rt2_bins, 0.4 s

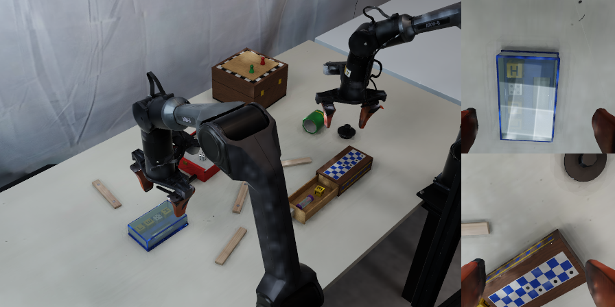R 265 -212 116, 7 2 -100, -58 -81 -6, 76. L 378 251 96, 3 -2 -100, -100 -3 -3, 91. Camera -301 715 870, 56 -54 -63, -70 -72 0

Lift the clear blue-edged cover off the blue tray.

0 131 127 129 123 127 144 62 134 135 123 129 130 126 19
